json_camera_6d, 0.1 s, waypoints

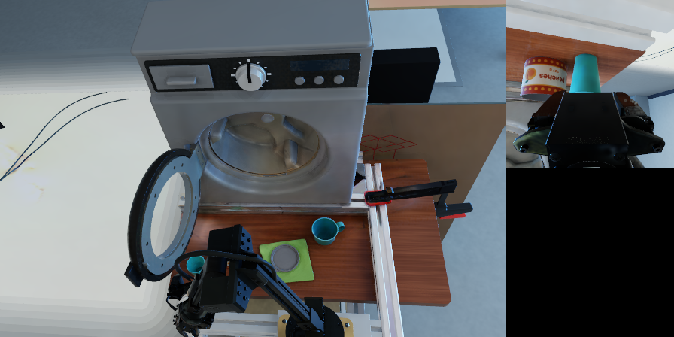R -124 228 904, -8 -23 97, -97 24 -2, 49. Camera 918, -12 -58 -81
{"arm": {"position": [-0.124, 0.228, 0.904], "rotation": [0.228, 0.943, 0.242, -0.971, 0.239, -0.018], "gripper": 0.049}}

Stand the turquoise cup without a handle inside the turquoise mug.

{"arm": {"position": [-0.124, 0.211, 0.937], "rotation": [0.205, 0.950, 0.235, -0.977, 0.213, -0.006], "gripper": 0.050}}
